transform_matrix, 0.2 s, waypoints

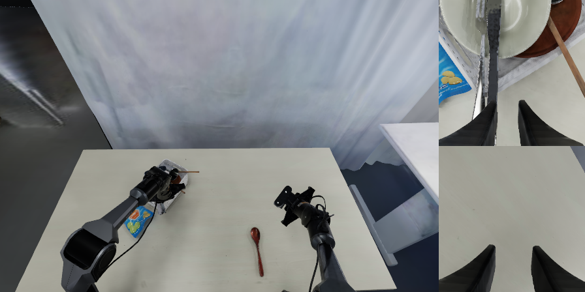R 323 -349 176, 62 -5 -78, 59 -63 51, 30. L 367 149 142, 23 12 -97, 38 -92 -3, 16. Camera -68 -34 955, 66 -4 -75, -3 -100 3
right matrix: 0.521 0.587 0.620 0.323 0.774 -0.632 -0.052 -0.349 0.361 0.507 -0.783 0.176; gripper: 0.030
left matrix: 0.895 0.384 0.226 0.367 0.365 -0.923 0.124 0.149 0.257 -0.029 -0.966 0.142; gripper: 0.016

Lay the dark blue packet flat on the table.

right matrix: 0.521 0.587 0.620 0.323 0.774 -0.631 -0.052 -0.349 0.361 0.507 -0.783 0.176
left matrix: 0.893 0.391 0.224 0.376 0.364 -0.919 0.151 0.162 0.265 -0.053 -0.963 0.138; gripper: 0.015
